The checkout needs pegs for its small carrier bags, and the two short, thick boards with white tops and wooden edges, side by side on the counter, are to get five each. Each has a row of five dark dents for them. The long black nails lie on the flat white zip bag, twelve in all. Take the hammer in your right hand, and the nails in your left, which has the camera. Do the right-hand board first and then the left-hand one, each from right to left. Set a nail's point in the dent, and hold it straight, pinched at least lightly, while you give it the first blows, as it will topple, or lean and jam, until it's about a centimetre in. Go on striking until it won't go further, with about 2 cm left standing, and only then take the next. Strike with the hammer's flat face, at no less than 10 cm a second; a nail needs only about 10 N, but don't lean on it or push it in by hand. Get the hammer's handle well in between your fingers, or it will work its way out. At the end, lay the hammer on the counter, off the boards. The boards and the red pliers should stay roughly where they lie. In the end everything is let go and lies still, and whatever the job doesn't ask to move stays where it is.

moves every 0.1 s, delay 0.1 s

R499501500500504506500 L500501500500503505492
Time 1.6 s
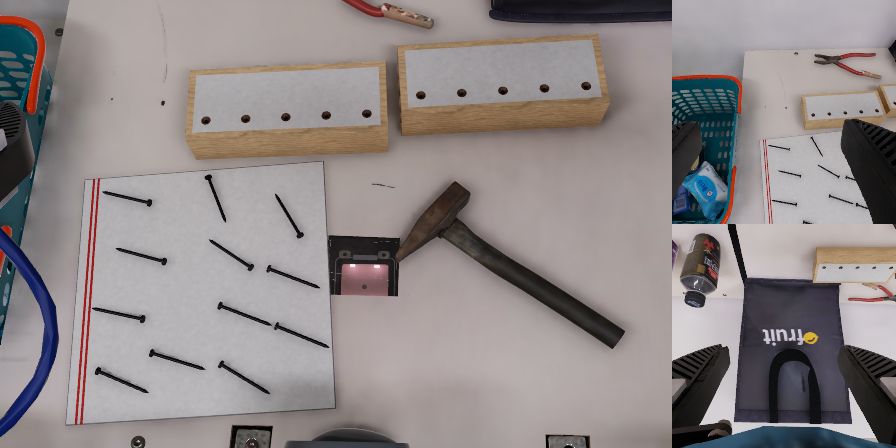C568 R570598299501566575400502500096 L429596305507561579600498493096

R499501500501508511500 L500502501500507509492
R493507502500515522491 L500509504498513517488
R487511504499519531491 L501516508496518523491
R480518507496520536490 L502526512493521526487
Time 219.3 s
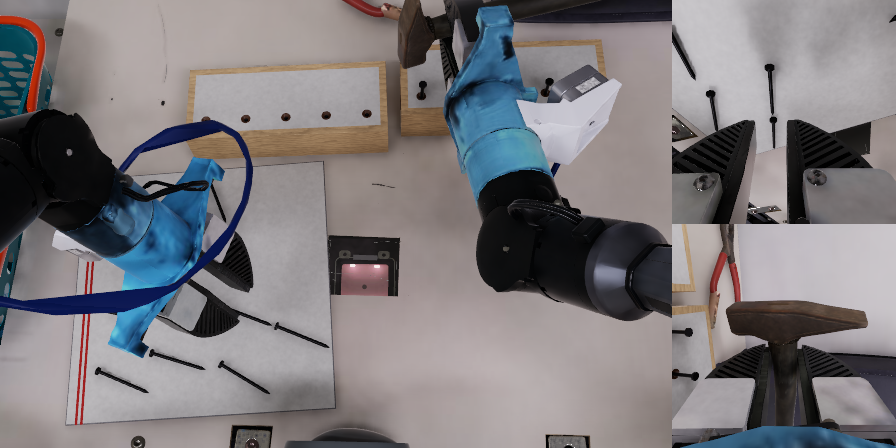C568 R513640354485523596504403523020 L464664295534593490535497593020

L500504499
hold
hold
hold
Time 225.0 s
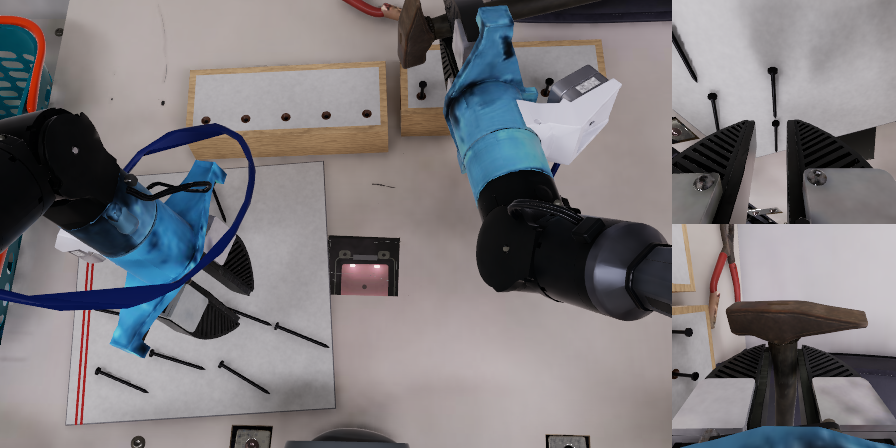C568 R513640354485523596504403523020 L464666295534593488535499594020

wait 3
L500495501503500499500
L500489501506500498500
L500495500502500499500
L500504499498500501500
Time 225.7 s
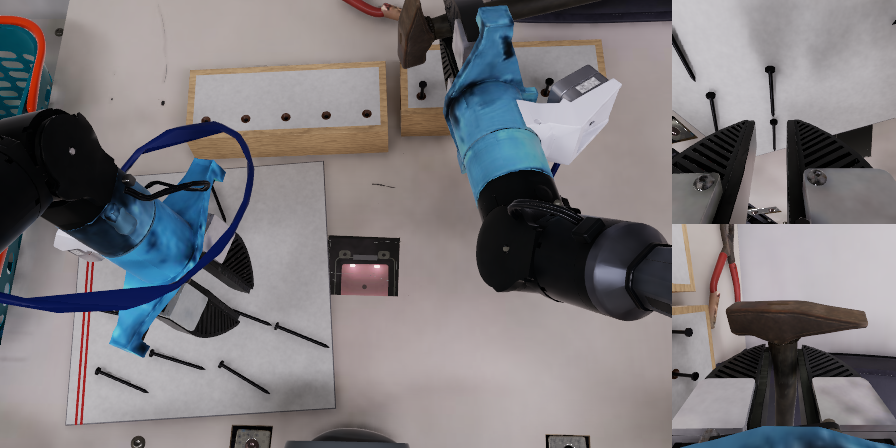C568 R513640354485523596504403523020 L464665295534594490535497594020

L500506498497500501500
L500504498
hold
hold
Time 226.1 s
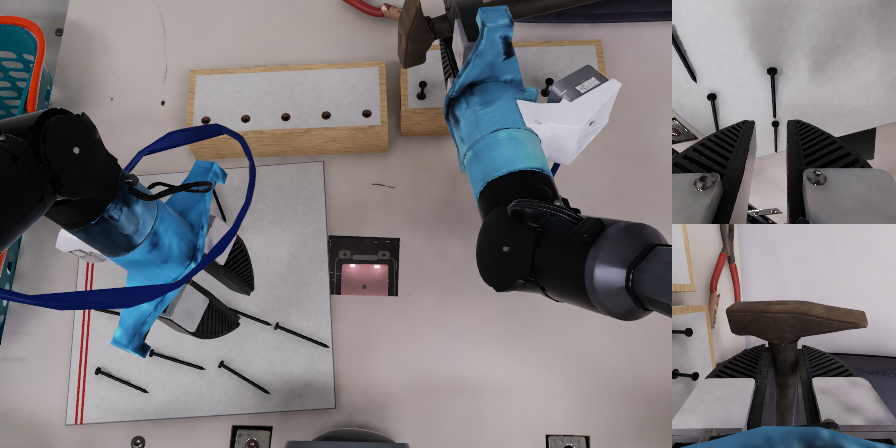C568 R513640354485523596504403523020 L464666295534594489535499594020

hold
L500495500502500499500
L500490500505500498500
L500496500502500499500
L500504499498500501500
L499506498497499501500
L500504499
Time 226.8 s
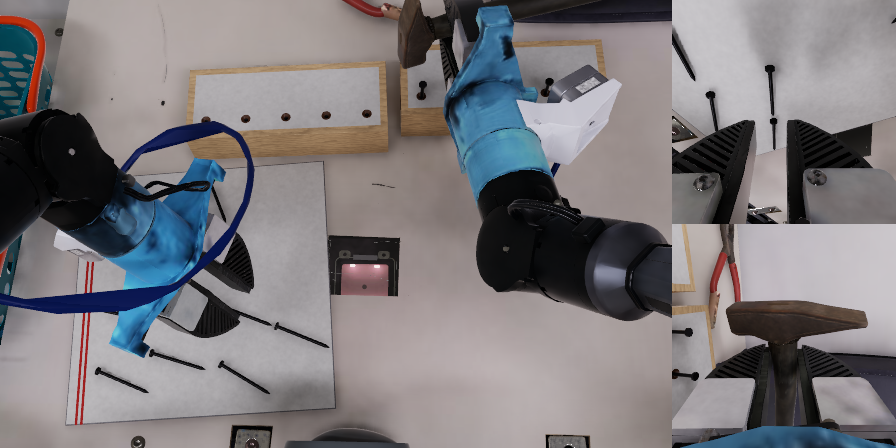C568 R513640354485523596504403523020 L464665295534594489535498593020

hold
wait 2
L500495500502500499500
L500490500505500499500
L500496500502500499500
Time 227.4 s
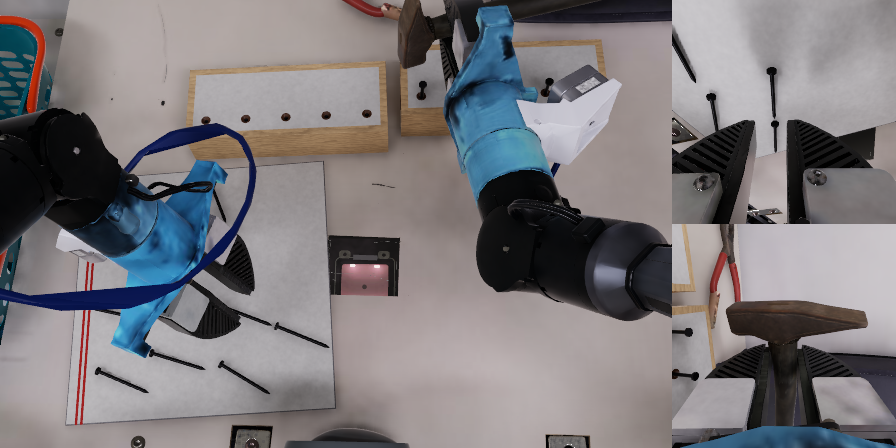C568 R513640354485523596504403523020 L464665295534594489535498594020

L499504499498500500500
L499506498497500501500
L499504498
hold
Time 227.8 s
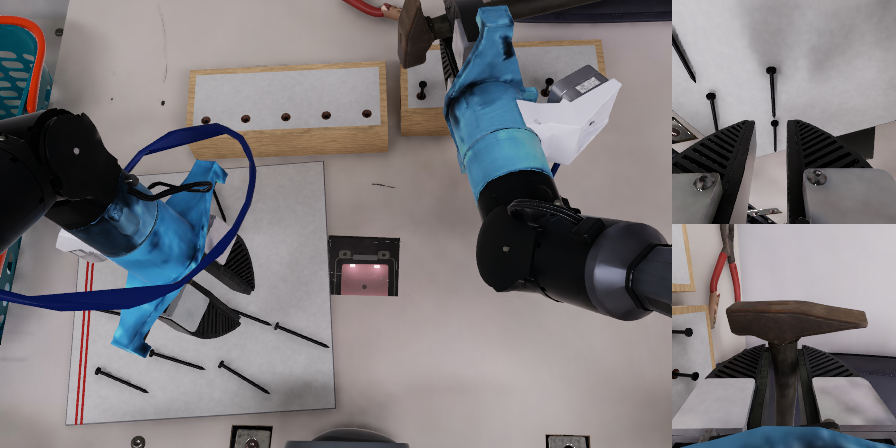C568 R513640354485523596504403523020 L464665295534594489535498593020

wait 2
L500495500502500499500
L500490500505500498500
L500496500502500499500
L499504499498500501500
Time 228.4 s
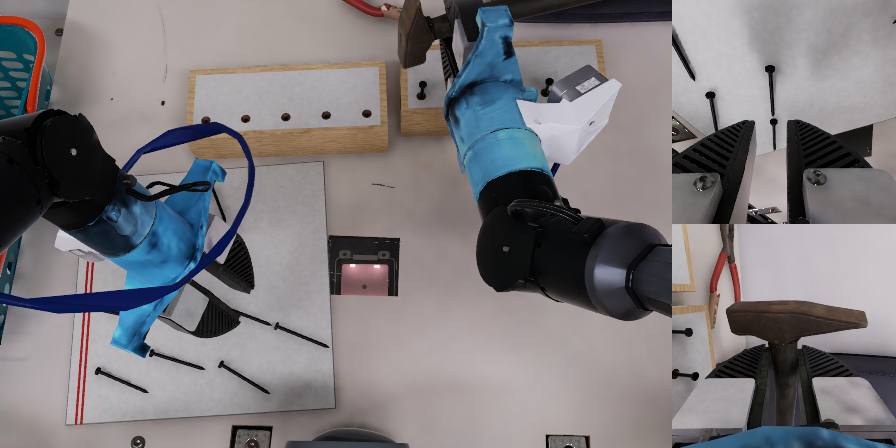C568 R513640354485523596504403523020 L464665295534594490535497593020

L499506499497500501500
L500504499
hold
hold
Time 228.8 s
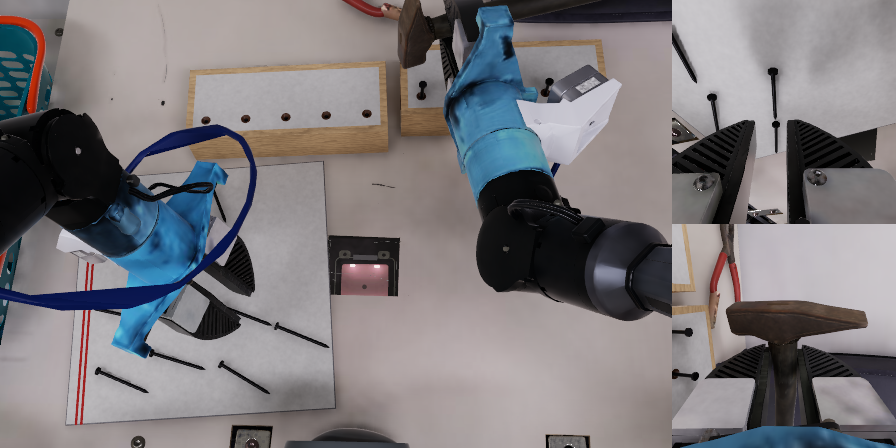C568 R513640354485523596504403523020 L464666295533594488535499594020

hold
L500494501503500499500
L500489501505500498500
L500495500502500499500
L499503499498500500500
L499505499
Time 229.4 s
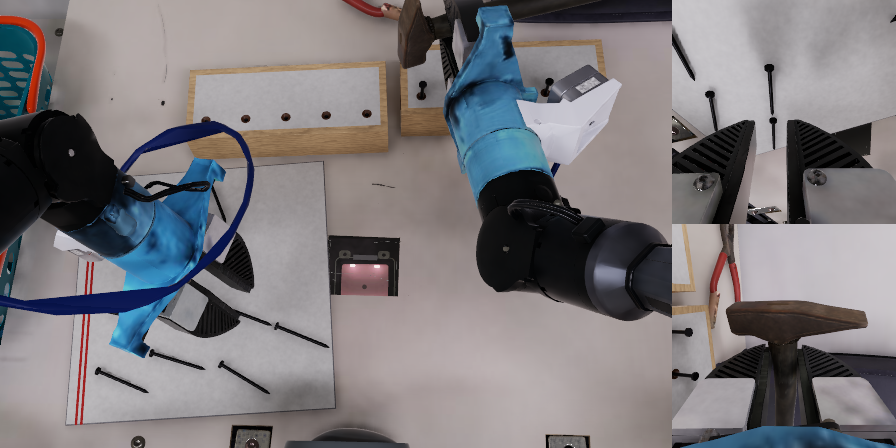C568 R513640354485523596504403523020 L464665295534594490535497593020

L500504499
hold
hold
hold
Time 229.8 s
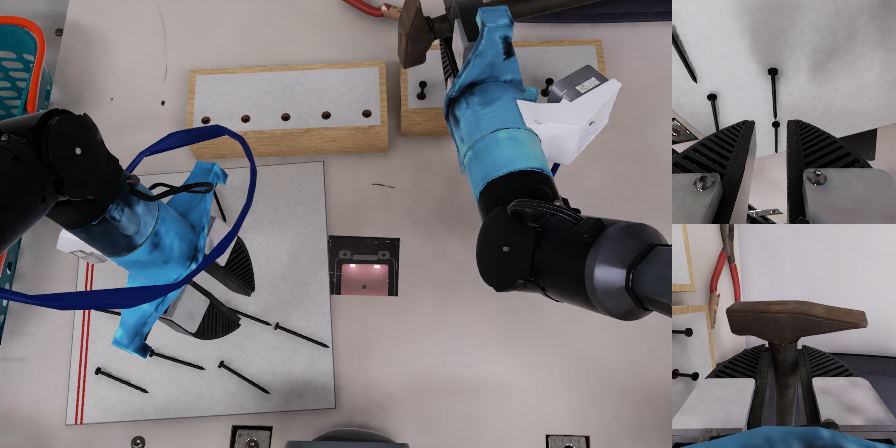C568 R513640354485523596504403523020 L464666295533594488535499594020

L500494501503500499500
L500489501505500498500
L500495500502500499500
L500503499498500501500
L500505498
L500503499
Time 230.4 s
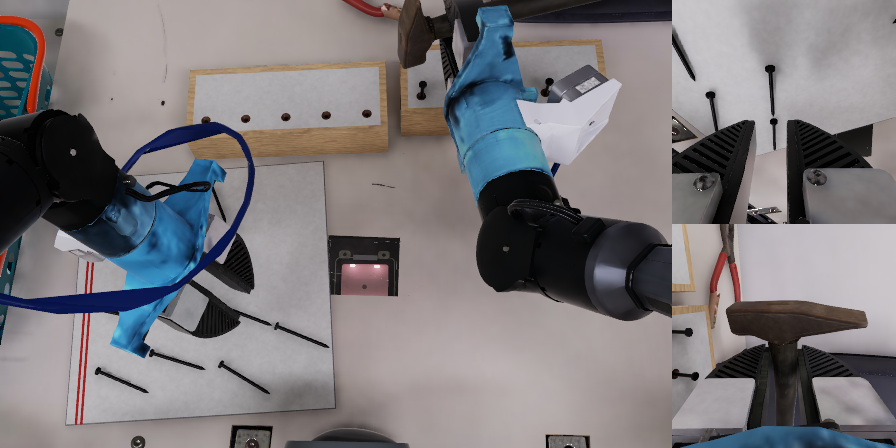C568 R513640354485523596504403523020 L464665295534594489535498593020

hold
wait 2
L500494500503500499500
L500489500505500498500
L500496500502500499500
